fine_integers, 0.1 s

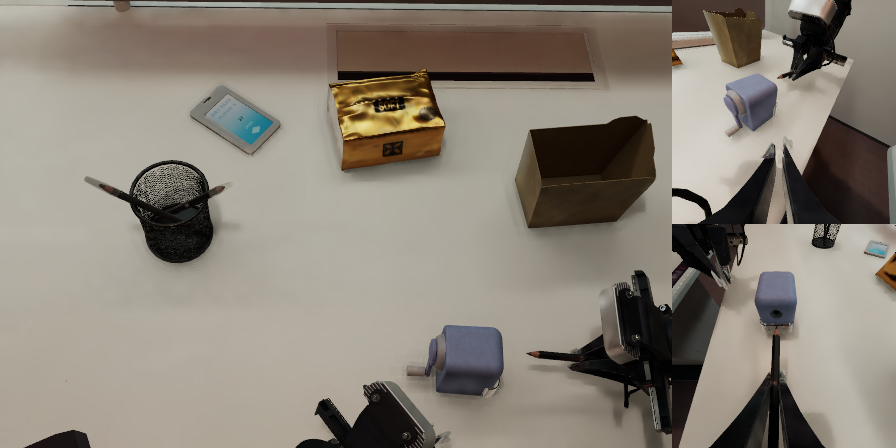R 342 -276 54, -1 79 -61, 100 0 -1, 6. L 243 -106 58, 53 -76 -37, -78 -61 16, 10. Camera 27 4 866, 50 0 -87, 5 -100 3
34172,-27626,5389,-16751,-16682,-8062,612,24313,-10586,5823,20218,-8520,12563,962

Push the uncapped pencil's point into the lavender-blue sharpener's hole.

34163,-27620,5385,-16755,-16684,-8068,0,23591,-10638,3770,19479,-11454,12688,0
